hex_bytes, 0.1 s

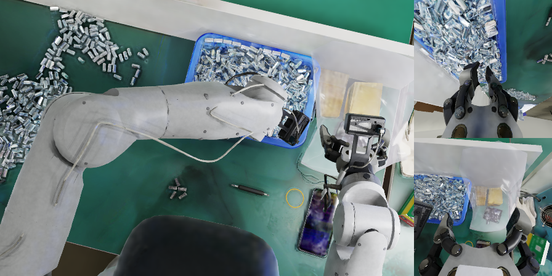R 303 1052 214, 10 54 83, 99 0 -11, 121. L 88 1120 272, 1 97 23, -51 20 -83, 12. Camera 1266, 0 98 18, 100 0 0

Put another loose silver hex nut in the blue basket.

8008008008008008000007BF8B07E97F280E84FE86
